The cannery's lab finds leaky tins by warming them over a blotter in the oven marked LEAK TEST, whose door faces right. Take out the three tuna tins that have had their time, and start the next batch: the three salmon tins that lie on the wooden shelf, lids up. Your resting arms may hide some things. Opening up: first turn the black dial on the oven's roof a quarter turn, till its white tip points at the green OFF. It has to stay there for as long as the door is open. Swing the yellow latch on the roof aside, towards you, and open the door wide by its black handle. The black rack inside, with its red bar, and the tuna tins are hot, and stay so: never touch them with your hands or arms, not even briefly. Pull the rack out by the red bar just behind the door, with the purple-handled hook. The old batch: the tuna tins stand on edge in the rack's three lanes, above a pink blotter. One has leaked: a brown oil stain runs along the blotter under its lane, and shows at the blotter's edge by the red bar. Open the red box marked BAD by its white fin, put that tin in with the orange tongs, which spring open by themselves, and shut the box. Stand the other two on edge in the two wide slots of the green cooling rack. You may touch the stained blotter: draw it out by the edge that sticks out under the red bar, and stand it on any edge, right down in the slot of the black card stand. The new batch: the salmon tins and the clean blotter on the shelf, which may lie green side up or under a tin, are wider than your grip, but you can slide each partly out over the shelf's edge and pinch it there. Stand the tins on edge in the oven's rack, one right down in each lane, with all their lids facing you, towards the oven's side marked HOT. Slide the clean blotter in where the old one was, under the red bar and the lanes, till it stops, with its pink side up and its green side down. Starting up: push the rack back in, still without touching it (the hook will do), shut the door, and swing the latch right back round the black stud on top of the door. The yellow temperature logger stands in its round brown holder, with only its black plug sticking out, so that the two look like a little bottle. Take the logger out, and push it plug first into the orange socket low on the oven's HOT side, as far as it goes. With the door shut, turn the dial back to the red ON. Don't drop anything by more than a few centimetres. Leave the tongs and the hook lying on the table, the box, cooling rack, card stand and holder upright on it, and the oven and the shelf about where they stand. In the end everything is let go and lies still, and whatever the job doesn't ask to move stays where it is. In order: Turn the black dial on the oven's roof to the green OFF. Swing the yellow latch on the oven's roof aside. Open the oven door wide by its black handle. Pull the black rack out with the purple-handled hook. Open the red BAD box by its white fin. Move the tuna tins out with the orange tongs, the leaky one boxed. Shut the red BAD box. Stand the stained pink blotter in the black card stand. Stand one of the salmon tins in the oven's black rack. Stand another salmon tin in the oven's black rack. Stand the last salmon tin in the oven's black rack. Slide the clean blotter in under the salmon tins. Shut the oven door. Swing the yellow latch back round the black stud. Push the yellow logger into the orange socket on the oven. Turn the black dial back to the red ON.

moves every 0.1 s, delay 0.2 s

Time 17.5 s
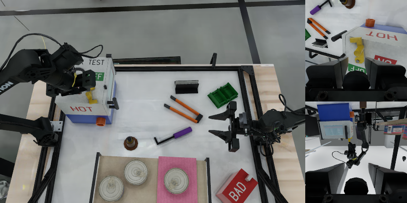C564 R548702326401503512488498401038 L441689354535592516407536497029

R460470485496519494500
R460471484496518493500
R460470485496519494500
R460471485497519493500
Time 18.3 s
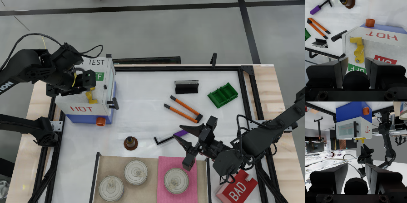C564 R515678313423523560438497421033 L441689354535592516407536497029

hold
hold
hold
hold
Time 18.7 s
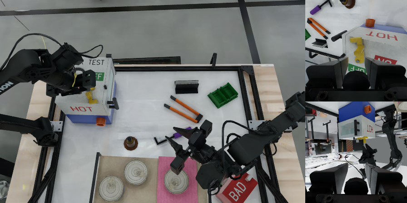C564 R513677312425524562435497424033 L441689354535592516407536497029

R494503501
R478507506500501499500
R457516516499503498500
R440524526500505498500
R431531539500505498500
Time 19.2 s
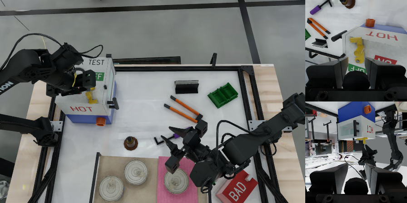C564 R505680315427526564434497425033 L441689354535592516407536497029

R429535550501505499500
R434537559501505500500
R445536560502505500500
R460530552502503500500
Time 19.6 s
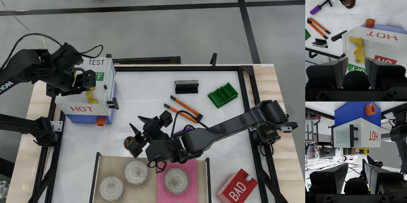C564 R477695334433527569428499430033 L441689354535592516407536497029

R477519533
R490508513
R498501501
R500499499
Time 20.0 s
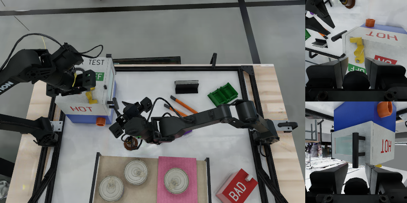C564 R467705349435526571426501432033 L441689354535592516407536497029

hold
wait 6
R496502505
R493503509
R492502510
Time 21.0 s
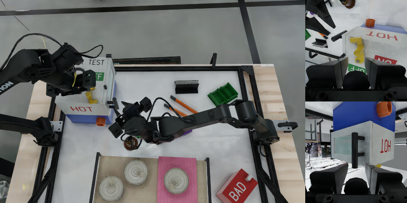C564 R466704349435526571426500432033 L441689354535592516407536497029

R492503510
R492503512
R492502510
R501501507500499500486
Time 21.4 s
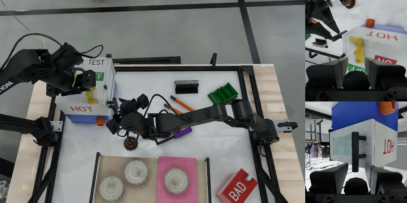C564 R463705353435526571426500432033 L441689354535592516407536497029

R510501503500498500486
R515502503500497500491
R512501503500497500500
R512500504501496500500
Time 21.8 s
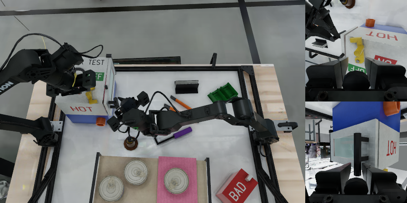C564 R465706355433526569428500430020 L441689354535592516407536497029

R513501505501496500500
R514501505500496500500
R512501504
R512502504500497500500
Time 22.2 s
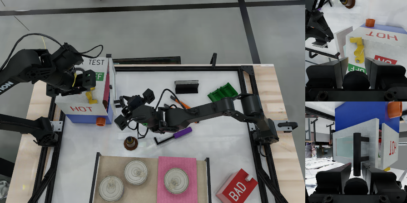C564 R470706357429526565432500426019 L441689354535592516407536497029

R513501506501496500500
R514501506501496499500
R511501505500497500500
R511501506500497500500
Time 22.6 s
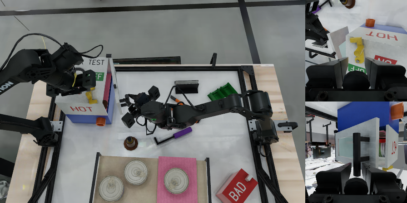C564 R475706359426526562436500423019 L441689354535592516407536497029

R512501507500496500500
R513501508500496500500
R511501507500497500500
R511500507500497500500
